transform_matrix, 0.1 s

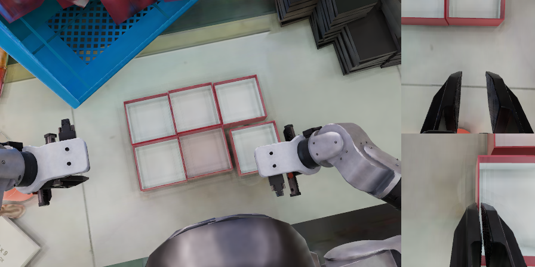R 162 -118 36, 0 54 -84, 100 0 0, 2. L 215 190 109, 0 -44 -90, -100 -1 1, 22. Camera 105 16 708, 22 -5 -98, -21 -98 0
right matrix: 0.001 1.000 -0.004 0.162 0.843 0.001 0.537 -0.118 0.537 -0.004 -0.843 0.036; gripper: 0.002
left matrix: 0.010 -1.000 -0.002 0.215 -0.899 -0.008 -0.438 0.190 0.438 0.006 -0.899 0.109; gripper: 0.022

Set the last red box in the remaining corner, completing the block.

right matrix: -0.002 1.000 -0.002 0.170 0.842 0.003 0.539 -0.115 0.539 -0.001 -0.842 0.034; gripper: 0.000
left matrix: 0.012 -1.000 -0.003 0.215 -0.899 -0.010 -0.438 0.190 0.438 0.008 -0.899 0.108
